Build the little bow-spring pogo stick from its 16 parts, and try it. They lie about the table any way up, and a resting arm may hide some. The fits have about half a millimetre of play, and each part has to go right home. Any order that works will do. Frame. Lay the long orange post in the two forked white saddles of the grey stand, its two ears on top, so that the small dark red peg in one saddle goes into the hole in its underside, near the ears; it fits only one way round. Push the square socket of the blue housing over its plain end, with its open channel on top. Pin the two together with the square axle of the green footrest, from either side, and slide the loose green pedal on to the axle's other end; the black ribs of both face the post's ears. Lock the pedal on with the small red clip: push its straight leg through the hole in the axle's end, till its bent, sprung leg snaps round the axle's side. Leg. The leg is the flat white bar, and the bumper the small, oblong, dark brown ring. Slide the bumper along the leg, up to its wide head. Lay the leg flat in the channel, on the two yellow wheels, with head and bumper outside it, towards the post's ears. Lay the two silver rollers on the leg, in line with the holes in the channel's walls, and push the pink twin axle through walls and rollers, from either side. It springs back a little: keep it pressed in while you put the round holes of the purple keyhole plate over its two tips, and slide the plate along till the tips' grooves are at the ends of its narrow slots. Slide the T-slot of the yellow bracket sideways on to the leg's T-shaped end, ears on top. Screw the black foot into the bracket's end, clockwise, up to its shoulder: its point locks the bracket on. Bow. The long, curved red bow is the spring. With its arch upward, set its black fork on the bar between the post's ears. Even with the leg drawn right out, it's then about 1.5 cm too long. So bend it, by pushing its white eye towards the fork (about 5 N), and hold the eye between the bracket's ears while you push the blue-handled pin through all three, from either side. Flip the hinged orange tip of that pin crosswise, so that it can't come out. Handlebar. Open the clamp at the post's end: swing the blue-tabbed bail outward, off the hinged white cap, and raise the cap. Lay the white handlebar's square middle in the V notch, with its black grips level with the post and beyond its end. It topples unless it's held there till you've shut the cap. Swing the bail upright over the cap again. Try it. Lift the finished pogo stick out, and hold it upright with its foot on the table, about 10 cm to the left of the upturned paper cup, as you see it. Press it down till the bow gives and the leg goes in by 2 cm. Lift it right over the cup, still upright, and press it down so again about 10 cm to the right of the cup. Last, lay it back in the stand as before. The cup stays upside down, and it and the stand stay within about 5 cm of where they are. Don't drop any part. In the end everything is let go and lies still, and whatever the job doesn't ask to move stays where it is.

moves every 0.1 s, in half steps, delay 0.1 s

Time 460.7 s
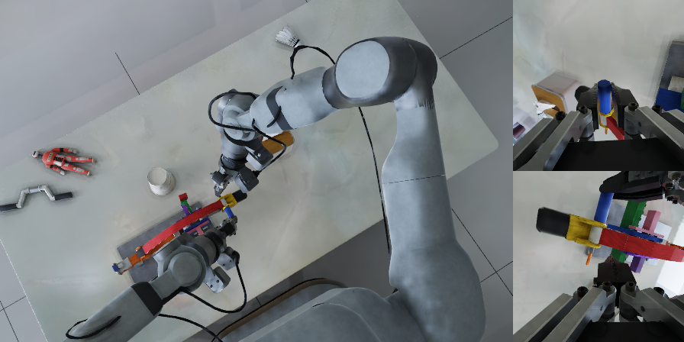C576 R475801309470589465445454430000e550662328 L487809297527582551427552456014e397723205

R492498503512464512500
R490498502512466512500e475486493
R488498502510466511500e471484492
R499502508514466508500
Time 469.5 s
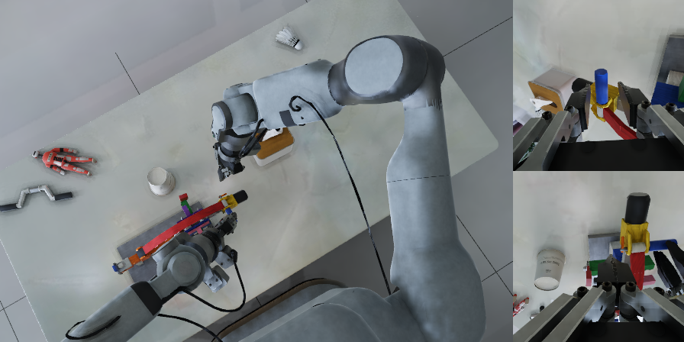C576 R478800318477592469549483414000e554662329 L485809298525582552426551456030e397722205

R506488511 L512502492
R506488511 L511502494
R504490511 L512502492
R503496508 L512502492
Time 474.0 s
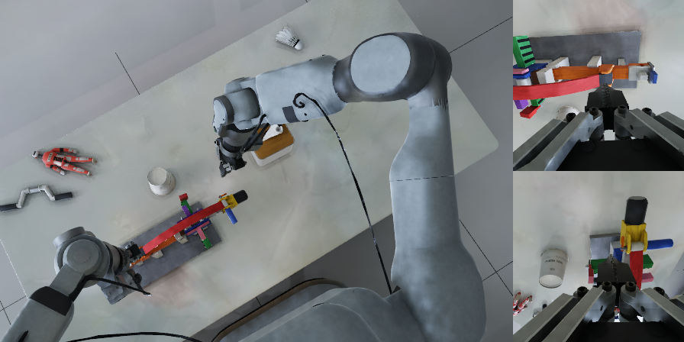C576 R479797320477593470549484414000e555660329 L428799271506599514415512449000e386697186

L443516480488502508500
L459512484491502505500
L476518490495502502500
L484526491495500502500
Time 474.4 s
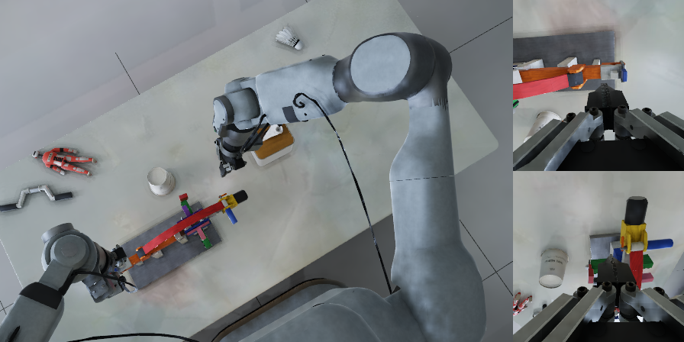C576 R479797320477593470549484414000e555660329 L418802269502600508414505449000e386696186

L489528491
L495526491496502500500e497494516
L495520491e497490516
L495514496
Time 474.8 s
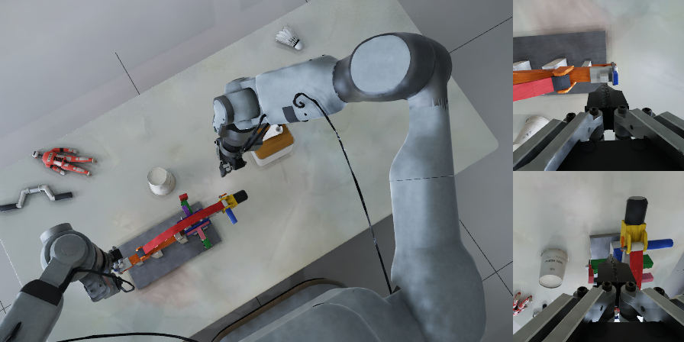C576 R479797320477593470549484414000e555660329 L415806267501600506414503449000e386696188

L495514496497502501500
L498516495
L499516493496502500500
L501514494e498492514
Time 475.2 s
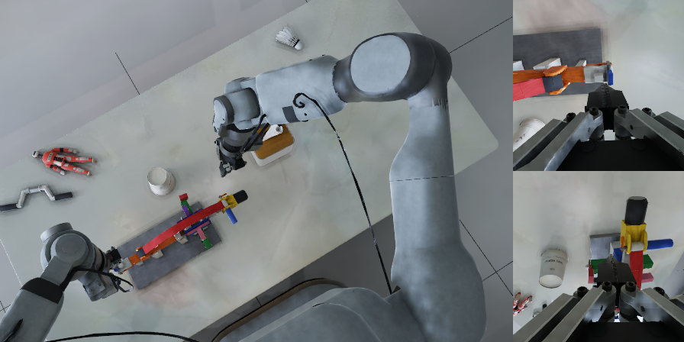C576 R479797320477593470549484414000e555660329 L413809267499600504414502450000e385696189

L504508495e497490512
L503502497
L505502498
L505502498
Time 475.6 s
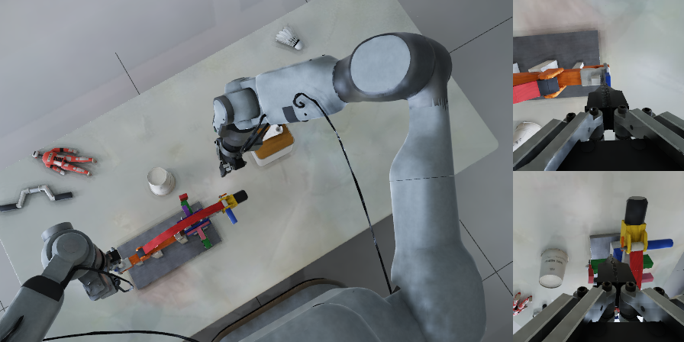C576 R479797320477593470549484414000e555660329 L413809267499600504414501450000e385695191

L505502498
L505502498
L505502498
L504500500
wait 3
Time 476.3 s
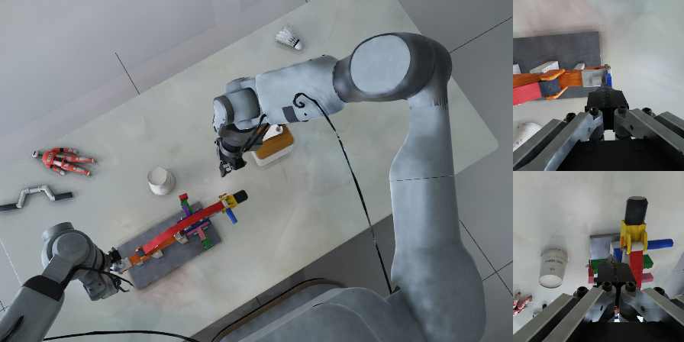C576 R479797320477593470549484414000e555660329 L414810267500600503413502450000e385695191

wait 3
L500514500
L500528500
L501532498
L500528496
L491518492
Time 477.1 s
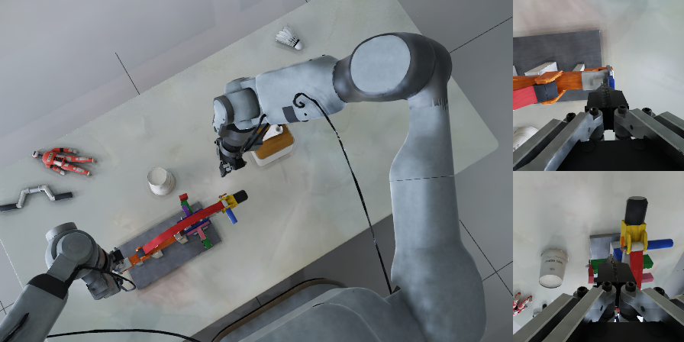C576 R479797320477593470549484414000e555660329 L414814267500600504413502450000e385696192

L482514486e496484498
L476510485e494480498
L473508486
L475508487
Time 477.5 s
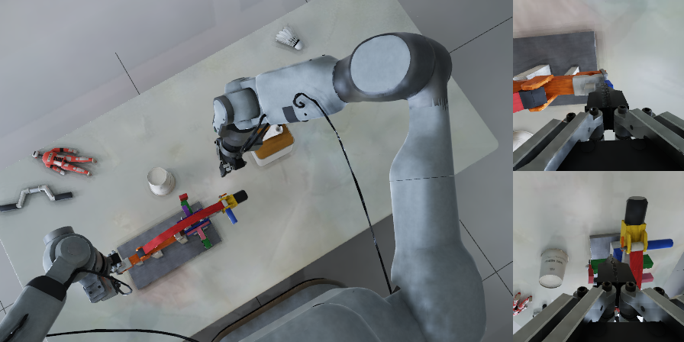C576 R479797320477593470549484414000e555660329 L411817265500600504413502451000e385695192

L476508485
L501506498
L526504511e499496528
L536498518e499494532
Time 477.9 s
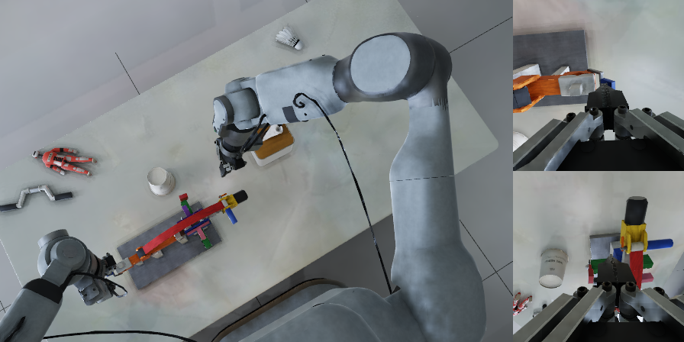C576 R479797320477593470549484414000e555660329 L411818265500600503414502450000e385694192

L526492516
L519488512
L521488511
L520490513
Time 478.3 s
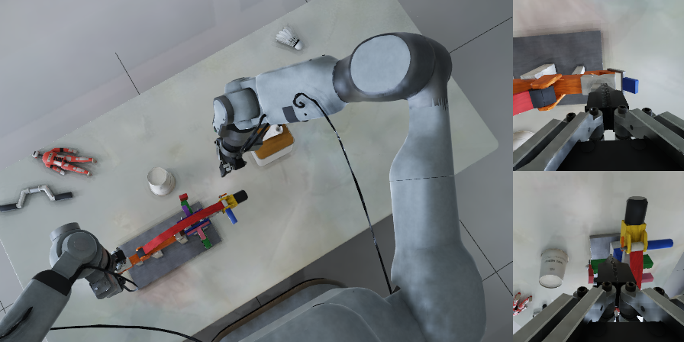C576 R479797320477593470549484414000e555660329 L415816267500600503413501450000e385694197

L521490516
L523494517e499490522
L523498517e500490524
L521502511
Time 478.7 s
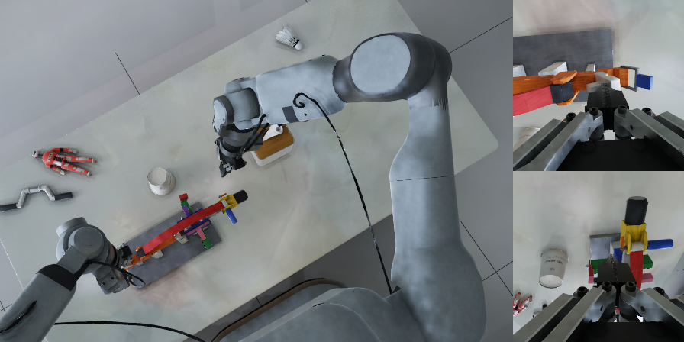C576 R479797320477593470549484414000e555660329 L419815270500600503413502450000e385694200

L520506509
L520510509
L519514506
L510488502
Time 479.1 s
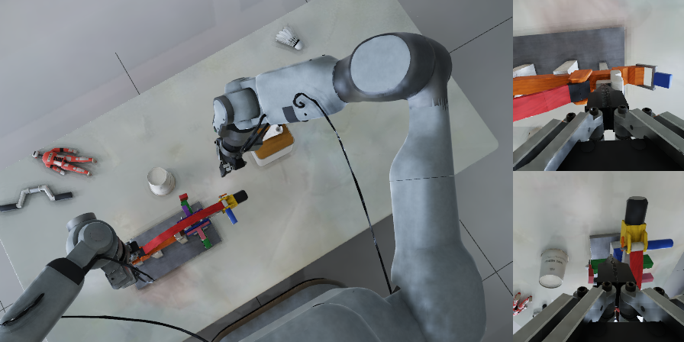C576 R479797320477593470549484414000e555660329 L423816273500600504413502450000e385693203

L504460500
L490442498
L476440494
L482464497
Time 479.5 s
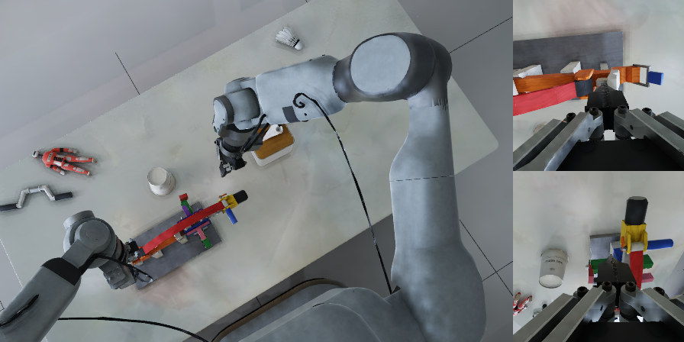C576 R479797320477593470549484414000e555660329 L422807270500600503413501450000e385691202

L495486502
hold
hold
hold
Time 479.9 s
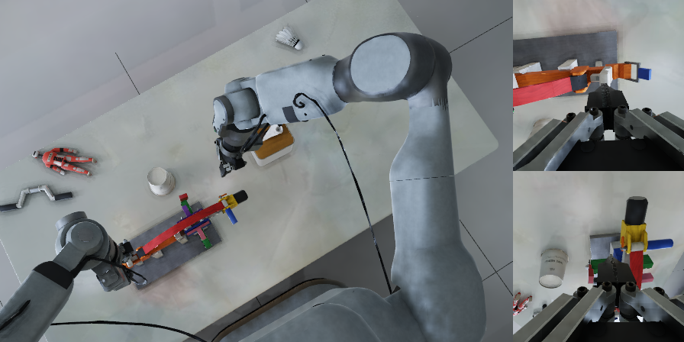C576 R479797320477593470549484414000e555660329 L421805271500600503413502450000e384689199

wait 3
L475490518506498502500
L451480533510498507500
L443476536512496507500
L446492535512496507536
L438508537514496508536
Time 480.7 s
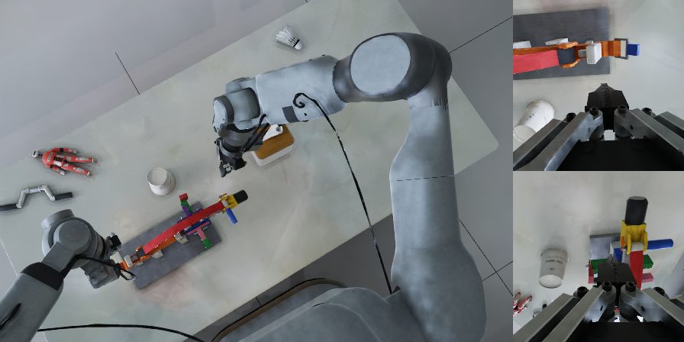C576 R479797320477593470549484414000e555660329 L411802278495599512414502449007e384688197

L437516536514496508529
L456514520507496505511
L458514521507498505500
L450518535512498507500
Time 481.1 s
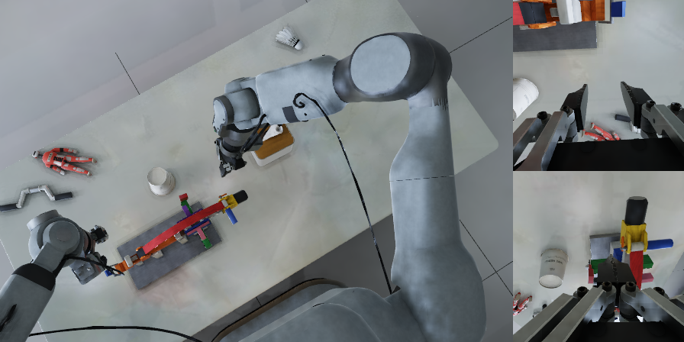C576 R479797320477593470549484414000e555660329 L401804284490598520415502448036e384688196

L441524536512496507500
L460518522507498503500e500498511
L458518521507498505500e501498513
L447522532509498508500
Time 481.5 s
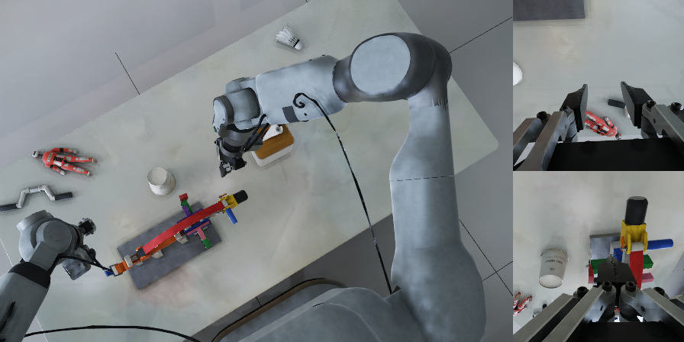C576 R479797320477593470549484414000e555660329 L391808291485595527415502447036e384689197

L441526536512496507500
L460524517507496505500
L460524517507498505500
L454528530510500507500
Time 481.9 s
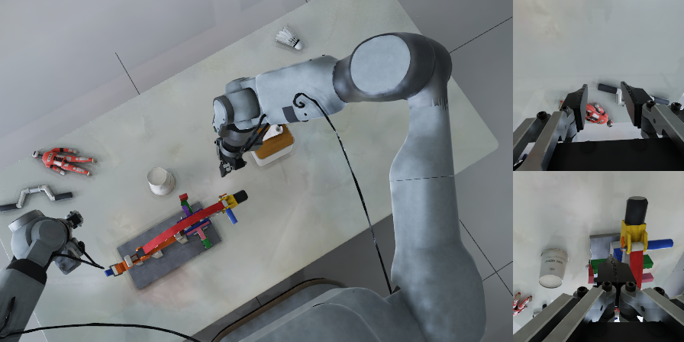C576 R479797320477593470549484414000e555660329 L381811298481592535416503446036e384691200

L442534529509496508500
L460526517505496504500
L462528518505498504500
L452532530508498506500
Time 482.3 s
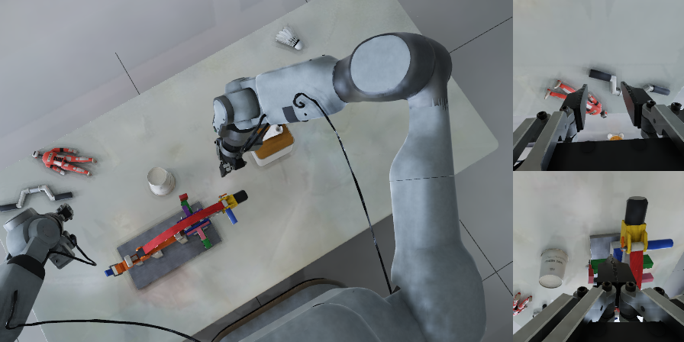C576 R479797320477593470549484414000e555660329 L372815304476588540417503444036e385694203

L449536528508498506500
L458528517507498505500
L468530513
L479534513501498503500
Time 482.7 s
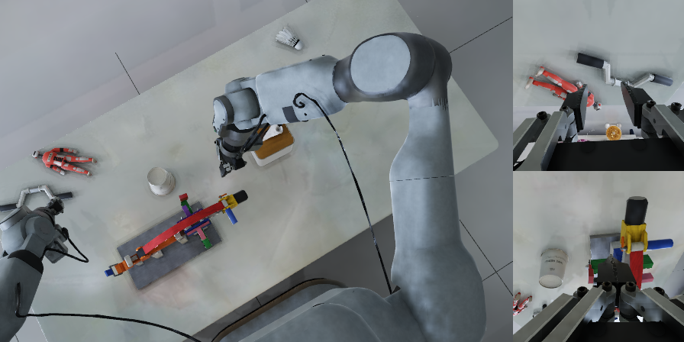C576 R479797320477593470549484414000e555660329 L363821310473585545418504443036e387698208

L482532512
L485528509499500502500
L486520507
L489518504502500501500
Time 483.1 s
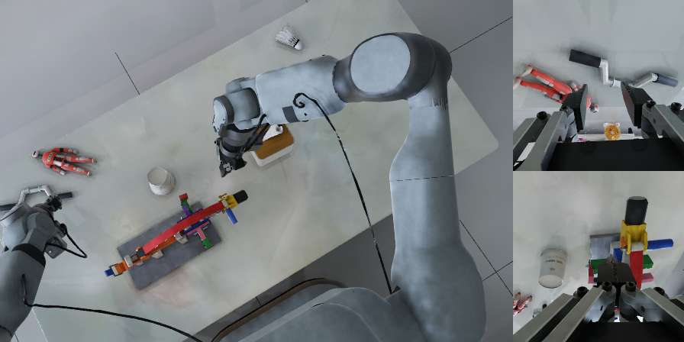C576 R479797320477593470549484414000e555660329 L360825313471584545418503443036e388701212

L490516502
L493518501
L493516506
L494516504499500502500
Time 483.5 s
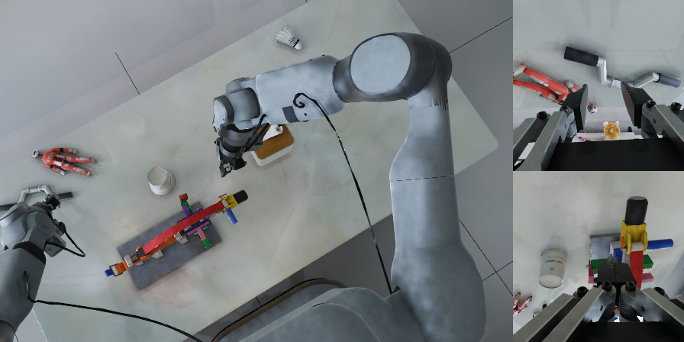C576 R479797320477593470549484414000e555660329 L358827315471584547418504443036e389703214

L496512500
L501510498
L502506496
L502506496
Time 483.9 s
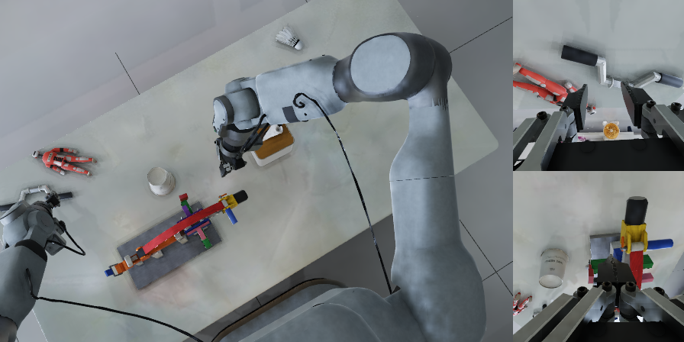C576 R479797320477593470549484414000e555660329 L358828315470583546418503443036e390704215

L502506496
L502506496
L502506496
L502506496
L503504499
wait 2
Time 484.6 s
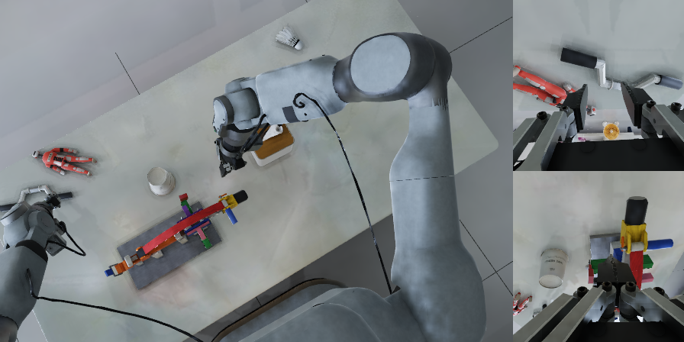C576 R479797320477593470549484414000e555660329 L358829315470584546418503443036e390705216

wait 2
L493520510
L490536518
L487540516499498502500
L486526507
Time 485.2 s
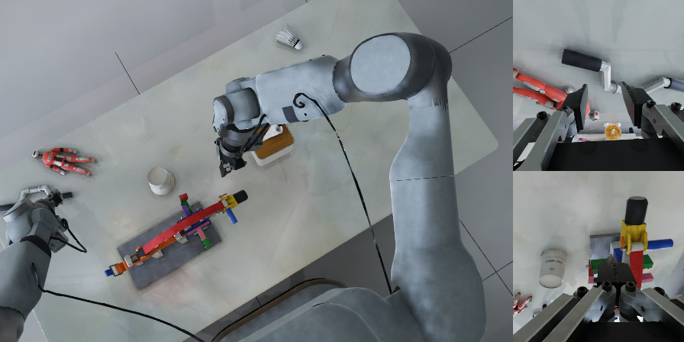C576 R479797320477593470549484414000e555660329 L357834318470584546418503443036e393708220

L489520506
L488518508
L491518507
L492514503
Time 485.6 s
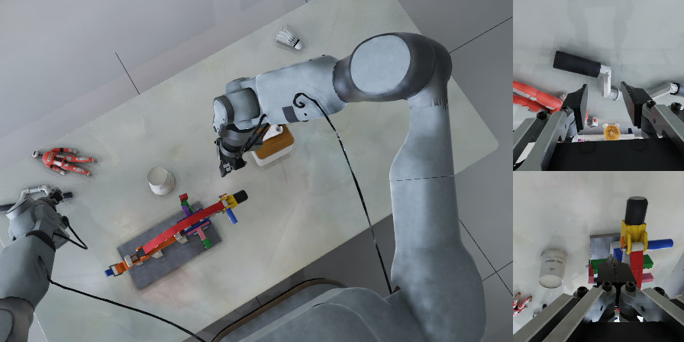C576 R479797320477593470549484414000e555660329 L355838320470583546418503442036e396711224

L492512503
L494512504
L494514504
L494514504
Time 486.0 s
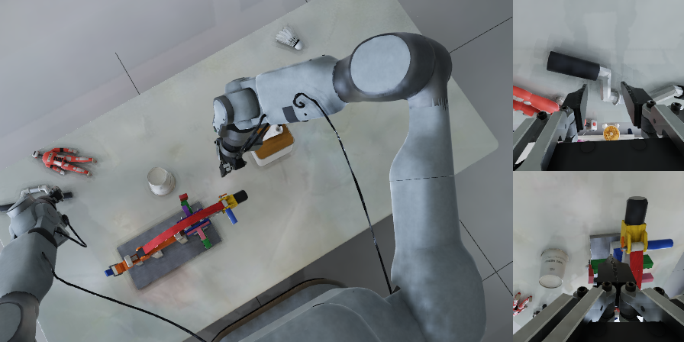C576 R479797320477593470549484414000e555660329 L354840321470583546418502442036e398713226

L496510500
L496504498498498499464
L498500499498498499464
L500500500500500500476
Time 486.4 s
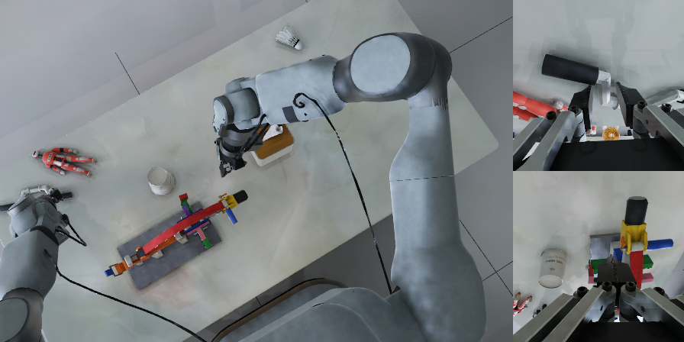C576 R479797320477593470549484414000e556660329 L354842321470584545419502442012e399714227

L498498499500500500490
L498498499500500500490
L498498499500500500490
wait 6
R484498487499512502500 L501470498
R466498472497522503500 L503440497
R460498457491522505500 L504424502
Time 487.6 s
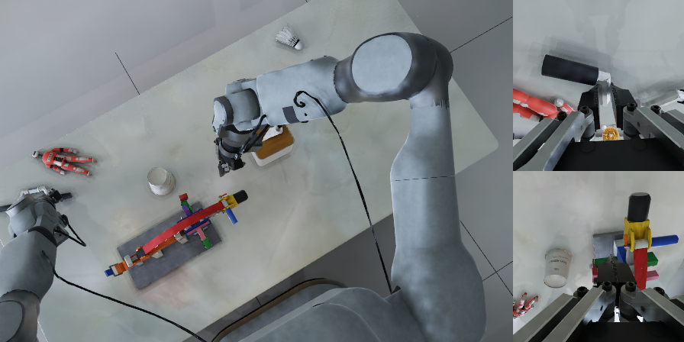C576 R476797319474592471541484410000e556661329 L353836319469584545419501442012e396711224

R459498458491524505500 L523430497503510499490
R460498461492526503500 L535436485501516498490
R459498458494522504500 L533442473498516499490
R461498459494522504500 L541450470500520500490
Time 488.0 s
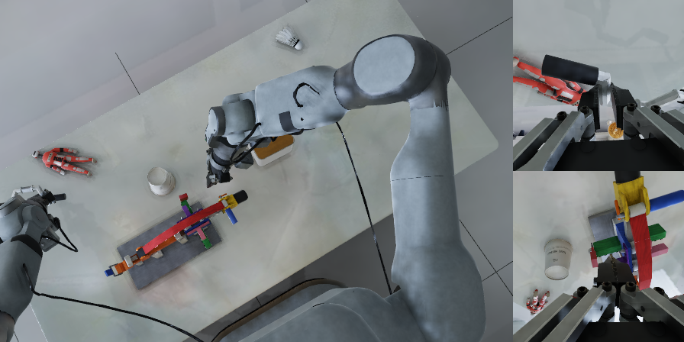C576 R468797312466590473524481405000e557665330 L357823316473584547414501448012e389700214

R462498457492524503500 L548456464501524498490
R461498459492524503500 L551464459501524498490
R459498458491524505500 L551468459500526500490
R456498455491524505500 L557474455501528498490
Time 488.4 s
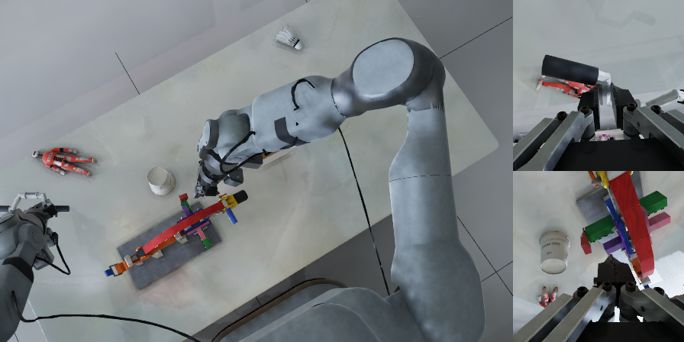C576 R460797305459588476506476403000e557670330 L366815307481584551406501465012e385693202

R461498459494522504500e485518500 L549478458499524497490
R457498458494522504500e481518498 L547482457498522499490
R454498454493526506500 L551480457500526500490e499486443
R460500457491522505500 L547486457501524498490e501490446
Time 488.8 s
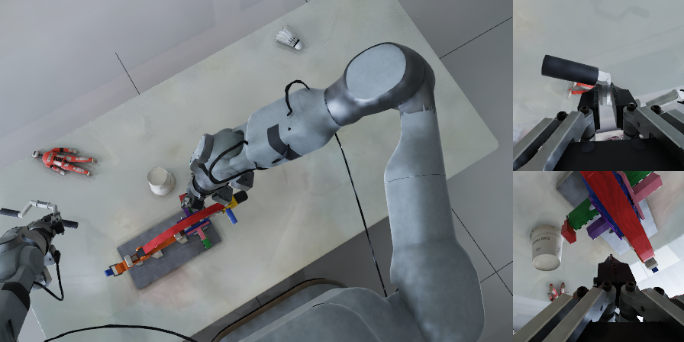C576 R452797299452586482488473405000e554675330 L375811298491584553401500483012e384688191

R461500455492520503500 L547488457501522498490
R455500459494526504500 L552488455500526500490
R460498457493522506500 L546490459499522497490
R461500455491522505500 L544492458501522498490
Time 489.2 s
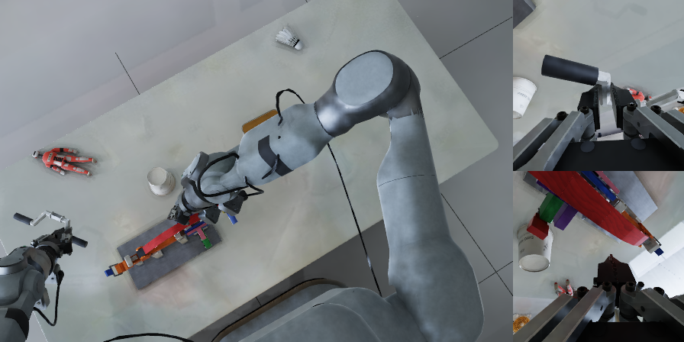C576 R444798292447584486472468409000e551681330 L384809288501585553400501500012e384685182

R455500457491526505500 L548492453500526500490
R461500455492520503500 L545496456498522499490
R462502457492522503500 L543496460500522500490
R453502458493528506500e473558486 L548496455500526500490
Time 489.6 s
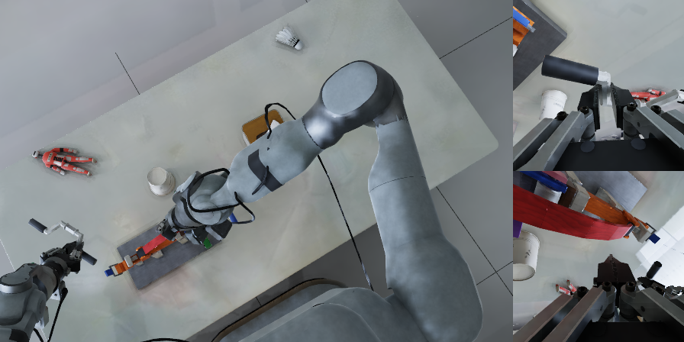C576 R436798286443582493457463418000e546689328 L393808279510585552402500518012e386682174

R460504457494522504500e479558484 L543500455499522497490
R462506457491522505500 L543500460501522498490
R454508460491526505500 L548502453500526500490
R461508459492522503500 L545502456498522499490
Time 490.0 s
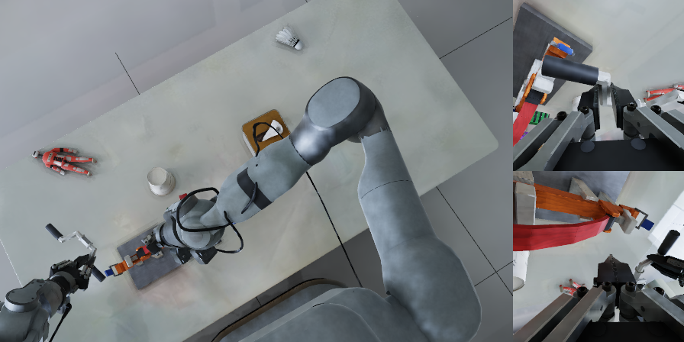C576 R428800279440580501443458429000e540700325 L402808269520585549407501536012e387681168

R465522465494520504500 L543504460501522498490
R468536473495520502500e481572468 L543508460501524498490
R474540474495516502500e488574467 L541512457498520499490
R482522481495510502500 L526508474498512499490
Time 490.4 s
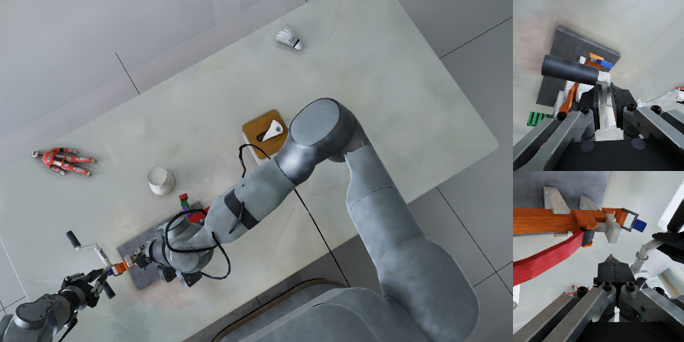C576 R422806273439579506435455439000e535710320 L410809260527585545414501551012e388680165

R492508492 L518516484500506500490
R494496499 L514522488500506500490
R496496498e511520494 L516526483499506497490
R497496497e514526493 L509522489500506500490
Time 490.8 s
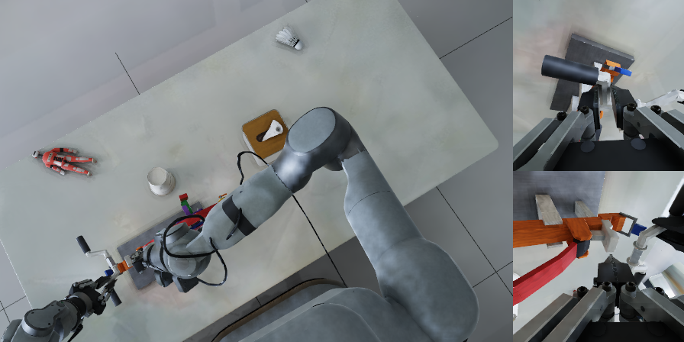C576 R421807273439579507435455439000e535714318 L413812258530585544416501555012e388680165

R498498495 L507520490
R497498497 L508516492498504499490
R496498498 L508514492
L505514493500504500490e500512500
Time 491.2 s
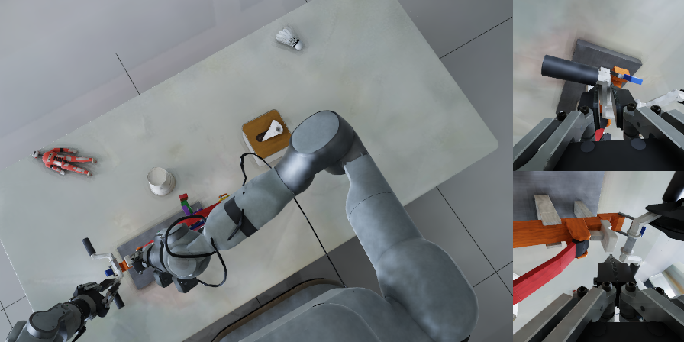C576 R421807272439579506434454440000e537717317 L414815256531585543418501557012e388681166

R496496498e511520494 L507516494e500512500
R497496497e514524493 L503508497
hold
L500500504
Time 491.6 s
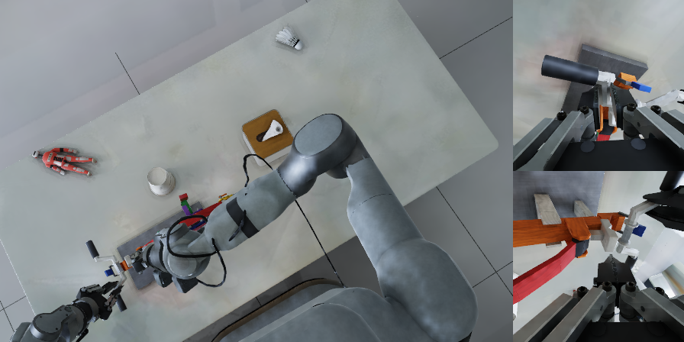C576 R421807272439579506434454440000e538719316 L415817254531585542418501558012e388682167

hold
hold
hold
hold
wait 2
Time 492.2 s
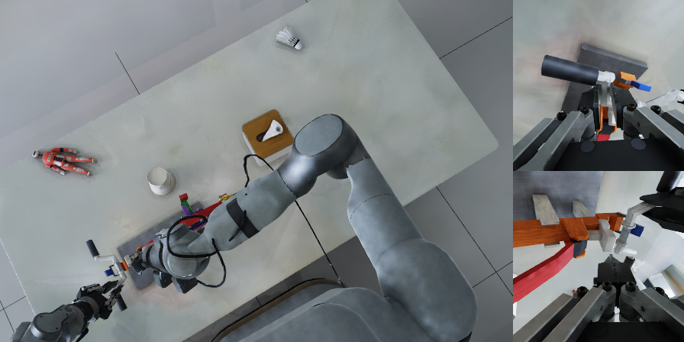C576 R421807272439579506434454440000e538720316 L415818255531585542419501558012e388683167

hold
L499508502
L501516503500502500490
L502522501
L501522498497502501490
L502516496
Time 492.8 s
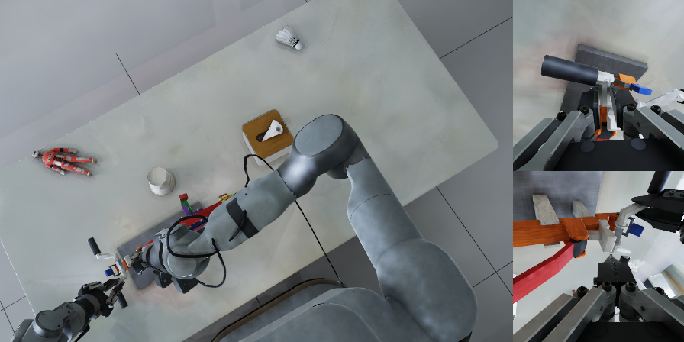C576 R421807272439579506434454440000e538720316 L415821256532585542419501559012e387684170

L502512496
L502512494
L502512494
L502512496
